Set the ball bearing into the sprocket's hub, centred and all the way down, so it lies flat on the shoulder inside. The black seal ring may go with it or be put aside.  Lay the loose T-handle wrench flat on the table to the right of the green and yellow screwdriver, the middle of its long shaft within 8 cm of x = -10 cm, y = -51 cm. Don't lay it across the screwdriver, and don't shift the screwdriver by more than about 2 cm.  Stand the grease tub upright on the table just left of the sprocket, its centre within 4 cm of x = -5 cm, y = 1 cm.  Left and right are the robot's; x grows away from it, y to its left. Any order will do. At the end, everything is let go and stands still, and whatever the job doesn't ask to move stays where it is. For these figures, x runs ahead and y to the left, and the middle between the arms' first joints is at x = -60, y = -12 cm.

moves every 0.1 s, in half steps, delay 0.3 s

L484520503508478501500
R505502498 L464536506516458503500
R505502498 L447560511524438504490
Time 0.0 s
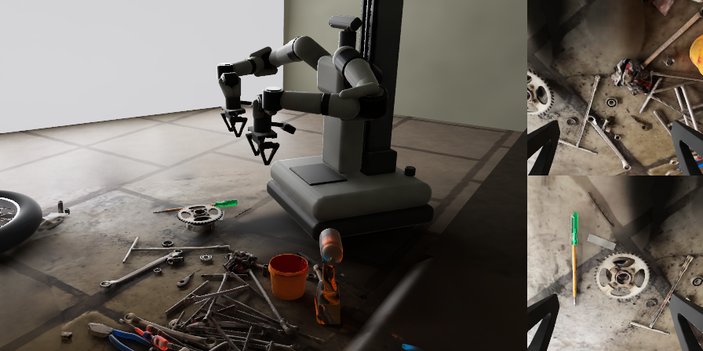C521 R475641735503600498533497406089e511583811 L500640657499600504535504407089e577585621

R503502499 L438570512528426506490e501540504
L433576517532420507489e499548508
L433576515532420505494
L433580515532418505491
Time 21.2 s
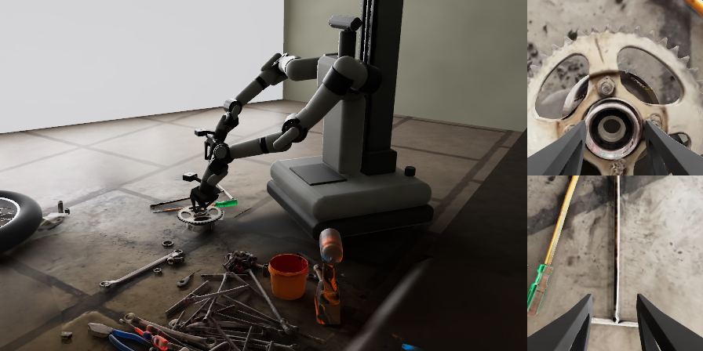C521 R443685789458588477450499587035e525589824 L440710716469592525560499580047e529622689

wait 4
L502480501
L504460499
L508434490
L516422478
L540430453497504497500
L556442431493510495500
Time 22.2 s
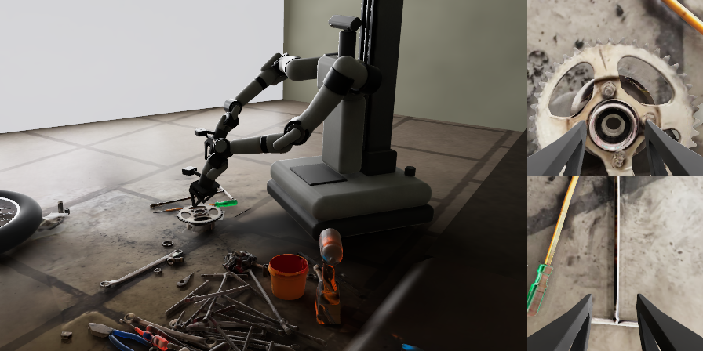C521 R443685789458588477450499587035e525589824 L440700715467591524560501580047e532625684

L567472405489512494500
L570494398487512493500
L576506398487512493500
L576504400487512493500
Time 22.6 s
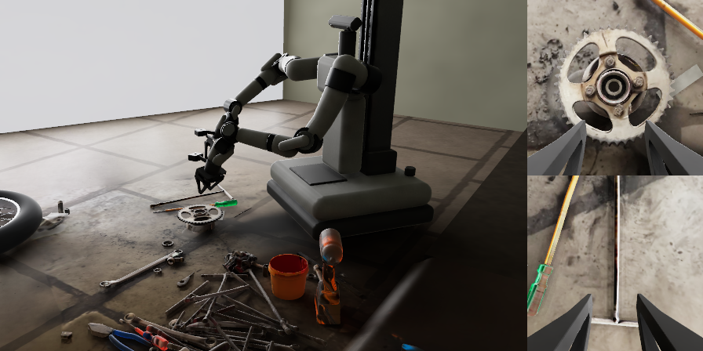C521 R443685789458588477450499587035e525589824 L449687706470592524565501576047e540628668

L573500401487512493500
L573500401489514494500
L573498403489514494500
L573500403489514494500
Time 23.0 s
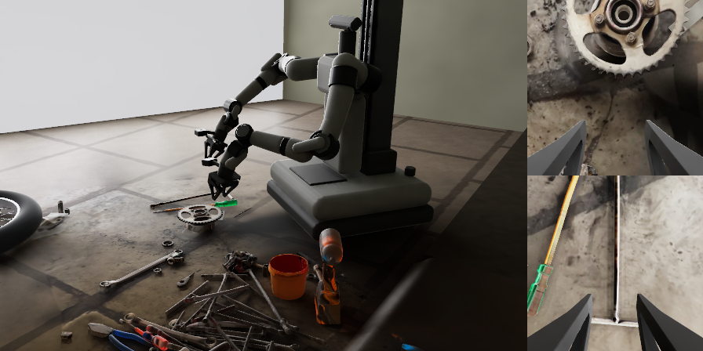C521 R443685789458588477450499587035e525589824 L465688687476595519571504570047e552625650

L572500404489514494500
L574498405489514494500
L576498406489514494500
L576498406489512494500
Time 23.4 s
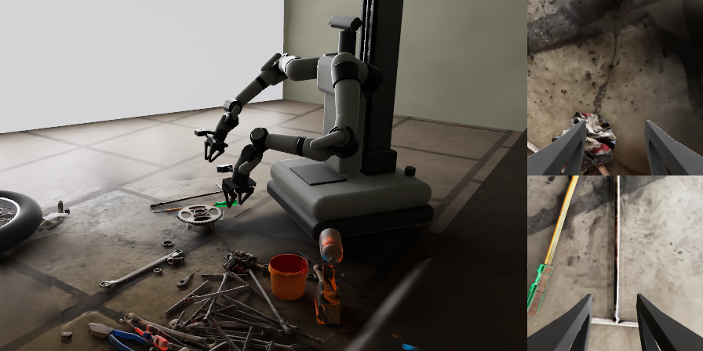C521 R443685789458588477450499587035e525589824 L479687668481597515578506562047e564616635

L576500404489512494496
L575500401489512494500
L577500402489512494500
L574498403489512494500
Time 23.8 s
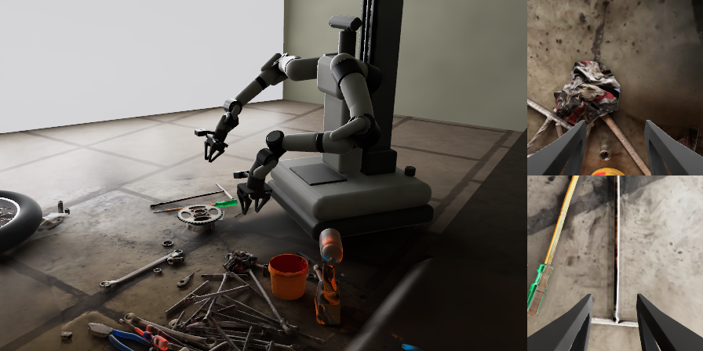C521 R443685789458588477450499587035e525589824 L493686651485598509585508553046e577604626

L574498405489512494500
L573496403489512496500
L573496403489514496500
L573496401489512496500
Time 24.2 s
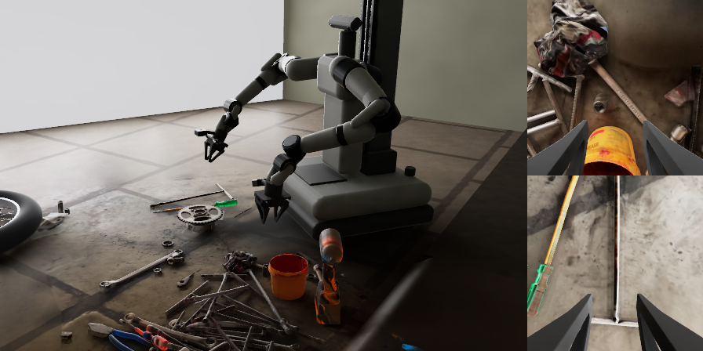C521 R443685789458588477450499587035e525589824 L507686635490599505589507545043e587592621

L572504398491508497500
L571508400491506497500
L554526426494502498500
L538540448
